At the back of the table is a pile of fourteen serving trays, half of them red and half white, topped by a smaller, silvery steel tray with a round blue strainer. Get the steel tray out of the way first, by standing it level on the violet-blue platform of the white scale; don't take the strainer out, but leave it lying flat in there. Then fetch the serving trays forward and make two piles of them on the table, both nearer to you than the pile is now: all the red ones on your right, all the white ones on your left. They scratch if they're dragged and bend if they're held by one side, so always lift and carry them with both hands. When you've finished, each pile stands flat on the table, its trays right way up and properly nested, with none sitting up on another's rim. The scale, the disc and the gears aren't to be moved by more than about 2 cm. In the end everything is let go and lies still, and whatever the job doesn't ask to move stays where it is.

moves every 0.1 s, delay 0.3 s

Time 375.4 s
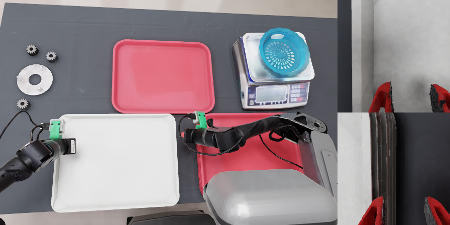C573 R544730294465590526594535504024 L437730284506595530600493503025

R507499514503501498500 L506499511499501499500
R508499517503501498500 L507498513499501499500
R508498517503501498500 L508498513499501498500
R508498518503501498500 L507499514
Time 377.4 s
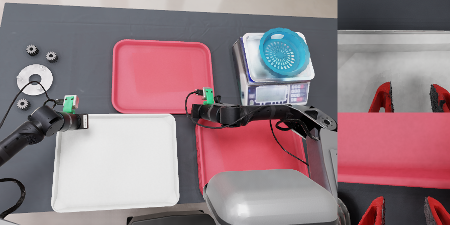C573 R555732319475590537597525505024 L448730302517596523598482502025

R507500517503500498500 L508498514
R507500517503500498500 L508499513499501498500
R507500517503501498500 L508498512
R507501516503501498500 L508498513499501498500
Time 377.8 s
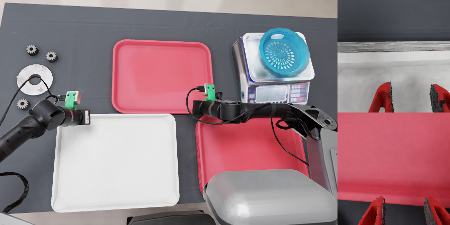C573 R557733323477589539597523505024 L450730306520596521598479502025

R506500516503500498500 L508498513
R504500511 L505499510500500499500
R504499512503500498500 L506499509500500498500
R505499514503500498500 L506500510499501498500
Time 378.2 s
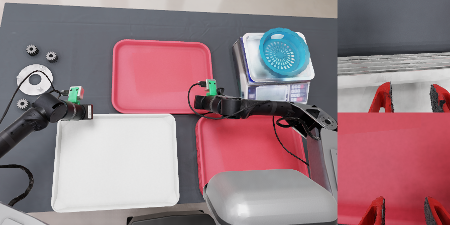C573 R559734329480589542598520505024 L452730310523595519597477502025

R506501516503501498500 L507500513
R505500516503500498500 L509500514499501498500
R504500515503500498500 L509500513
R504500515502500498500 L507500512499500498500
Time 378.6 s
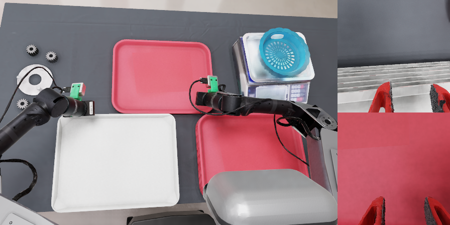C573 R562735334483588544598517504024 L454730314525595518597474502025

R504500515502500498500 L507500511
R504500515503500498500 L507502512499501498500
R504500515503500498500 L508502512
R504500515503500498500 L508503512499500498500
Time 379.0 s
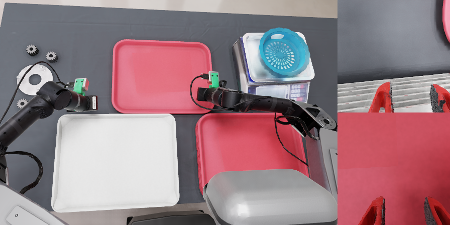C573 R564736339485587546599515504024 L457731317527595516596472502025

R505501516 L508503511
R504500516502500498500 L507504512499501498500
R505500515502500498500 L508503512
R504500515503500498500 L508503512499500498500
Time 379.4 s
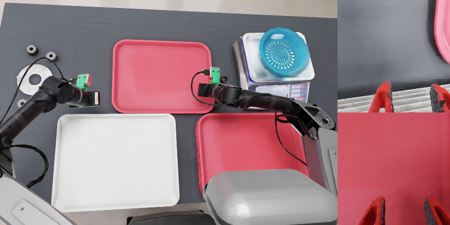C573 R566737345487586549599512504024 L459732322530594515595469502025

R502499510 L507502507
R502499510 L506503507
R503500512502499499500 L506504509499501499500
R505501515502500498500 L507505510
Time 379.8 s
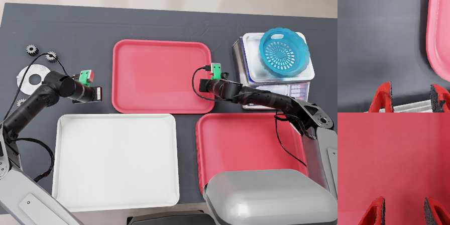C573 R569738350490586550599510503024 L461733326532594514594467502025

R505501515502500498500 L508505511499501499500
R503500515502500498500 L509505510499501498500
R504500516503500498500 L508505510
R503500516503500498500 L508505510499500499500
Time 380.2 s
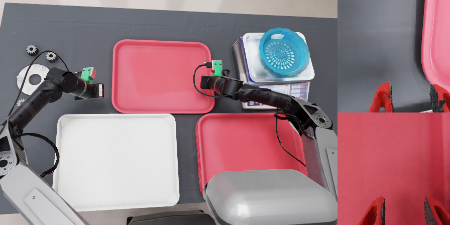C573 R571739355491585552600508503024 L463734330534593512594466502025

R504500515 L508505510499501499500
R501500510 L506503507
R502499510502500499500 L507504507499500499500
R502499512 L506505508
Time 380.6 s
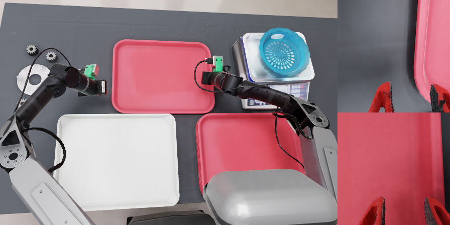C573 R573740360493584554600506503024 L465736333536593512593464502025

R504500514502500498500 L507507509499500499500
R505500515 L509507509
R503500515 L509507509499501499500
R503500515502500499500 L509507509
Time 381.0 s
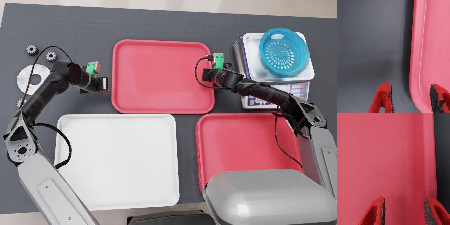C573 R575741365495583555600505502024 L467738336537592511593463503025

R503499515 L508507509499501499500
R502500513501500498500 L508506508
R501499511 L507504507
R499499509 L506504506500500499500
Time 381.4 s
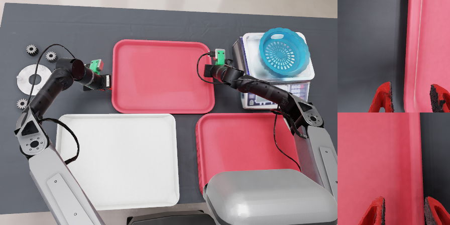C573 R577742370496582557600503502024 L469740340538592509592461502025

R499499509502499500500 L505505505
R501499509 L504506504
R501500508 L505506504499501499500
R501500508501500499500 L504505505
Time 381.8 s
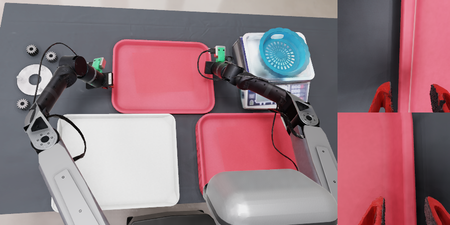C573 R578743374497582557600502502024 L470742342539592509592461502025

R500500507 L505504504
R499500505 L505503503
R498501503 L503504502
R498502502 L501504501
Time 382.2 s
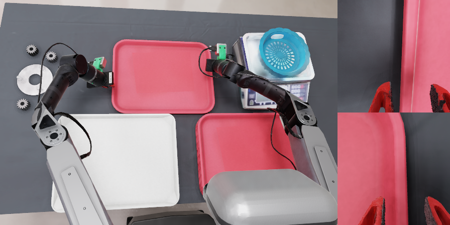C573 R580743377498581558600501501024 L471743344540591508592460502025

R498503502 L502505500
R498504502 L502504500
R498504501 L501504501
R498503500 L501504501
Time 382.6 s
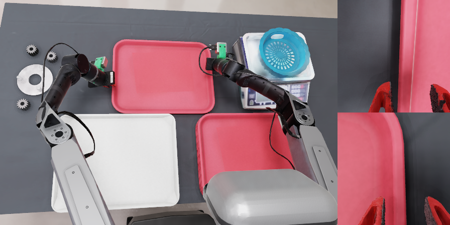C573 R580744379498581559600501501024 L472745345540591508592460502025

R498503500 L501504500
R498502500 L502502500
R498502500 L501502500
R498502500 L501502500
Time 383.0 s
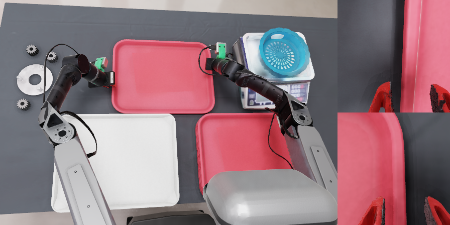C573 R580745379498581559600501501024 L472746345540591508592460502025

R498502500 L501502500
R498503499 L500503500
R498503499 L500503501
R497503499 L500503500
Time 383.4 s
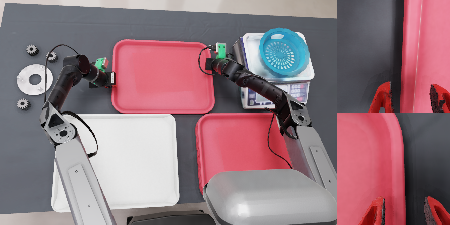C573 R580745379498581559600501501024 L472746345540591508592460502025

R498503500 L501503500
R498503500 L501503500
R498503500 L501503500
R498502500 L501502500
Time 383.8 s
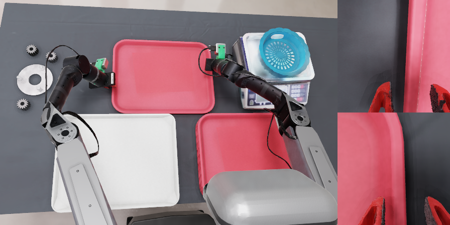C573 R580747379498581559600501501024 L472747345540591508592460502025

R498501500
R498500500
hold
hold
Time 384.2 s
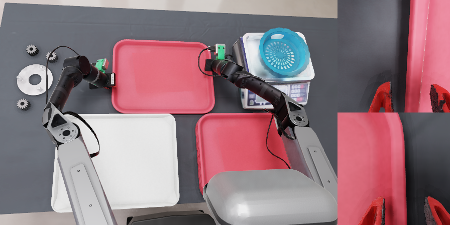C573 R580748379498581559600501501024 L472748345540591508592460502025

hold
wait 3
R500500500500500499475 L500500500500500500475
R500500500500500499475 L500500500500500500475
R500500500500500499488 L500500500500500500487
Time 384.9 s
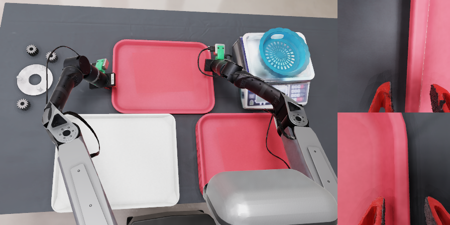C573 R580748379498581559600501502024 L472748345540591508592460502025

R501500500500500499491 L499500501500500500492
R501500500500500499491 L500501500500500500492
R501500500500500499491 L500500500500500500492
R501498500 L500498500
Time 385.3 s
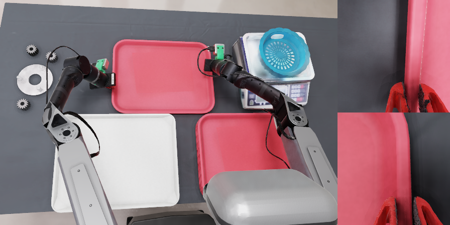C573 R579748379498581559600501502010 L472748345540591508591459502009

R501495500 L499496500
R501490500 L500491500
R501487500 L500487501
R501482502 L500482502
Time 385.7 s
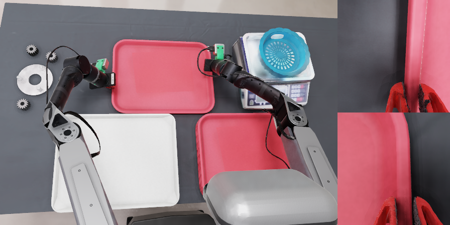C573 R579748379498581559600501502010 L472748345540591508591459502009

R501478504 L498478505
R501481506 L499481506
R501487506 L499487506
R500492504 L500492505
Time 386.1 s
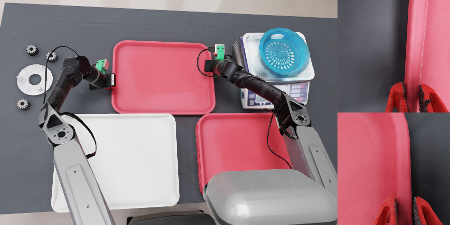C573 R579745377499582557600500502010 L472745343540591506591460503009

R500493503 L500493504
R500494503 L500493504
R499494503 L500494504
R499496502 L500496503
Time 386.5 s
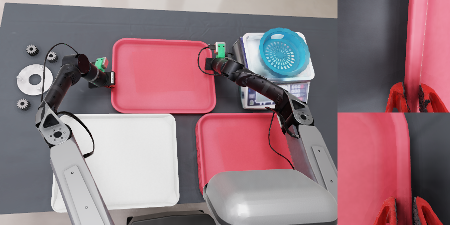C573 R579743378499582558600500502010 L472744344540591507591460503009

L500498502
hold
hold
R501495498 L502494499
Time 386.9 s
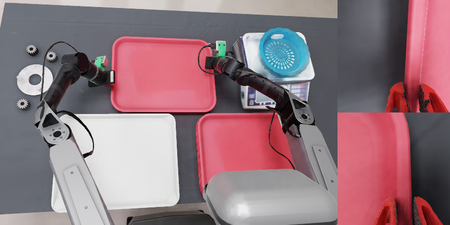C573 R579741379499581559600500502010 L472742344540591507592460502009

R503489497 L503488497
R504484497 L504484496
R505483499 L503483497
R505484498 L503484497
R506484498 L503485497
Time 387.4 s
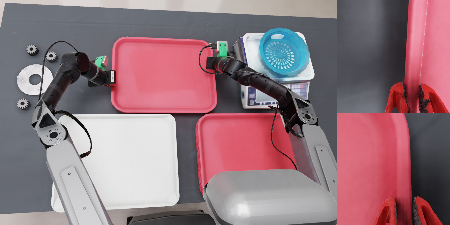C573 R580739378499581558600500502010 L473740343540591507592460502009

R505486498 L503487497
R507488496 L504488496
R509489494 L506489493
R510489493 L508490492
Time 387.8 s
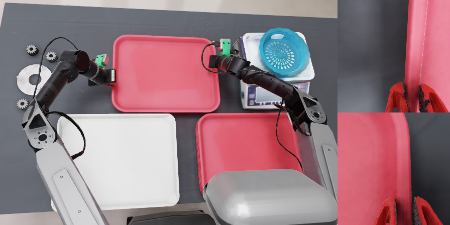C573 R581733376498581558600500502010 L474734342540591507591460502009

R511489493 L508490492
R511489493 L508490492
R510490494 L506491494
R511492493 L507493493
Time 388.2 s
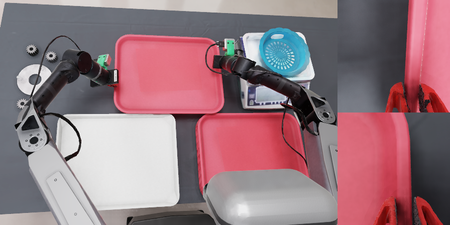C573 R584729373498581558600500502010 L477729339540591507592460503009

R512492492 L509493492
R512493492 L510494491
R512492492 L509494491
R512492492 L509494491
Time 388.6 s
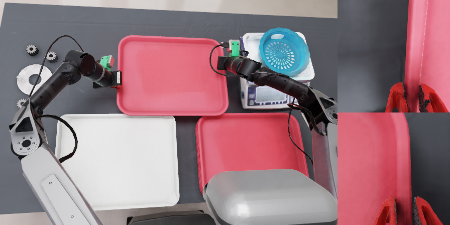C573 R587726371498581558600500502010 L480727336540591507592460502009

R512492491 L509494491
R512493492 L509493491
R512493492 L510494491
R509495495 L506496495
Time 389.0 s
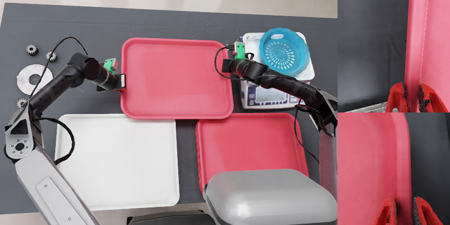C573 R591724367498581558600500502010 L484724332540591506592460503009

R509495495 L506496495
R510494493 L508495494
R511492491 L510494491
R512492491 L511494491
